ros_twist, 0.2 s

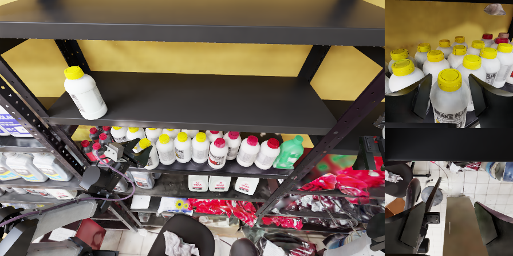R 275 -563 195, 46 1 -89, 1 -100 -1, 87. L 362 226 153, 83 -46 31, -49 -87 0, 65. Camera -49 9 703, 68 3 -74, 5 -100 0

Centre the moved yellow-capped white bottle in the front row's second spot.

right_twist: {linear: {x: 0.000, y: 0.000, z: 0.000}, angular: {x: 0.00, y: 0.00, z: 0.00}}
right_gripper: {position: 0.087}
left_twist: {linear: {x: 0.020, y: -0.013, z: -0.024}, angular: {x: 0.02, y: 0.01, z: 0.00}}
left_gripper: {position: 0.066}
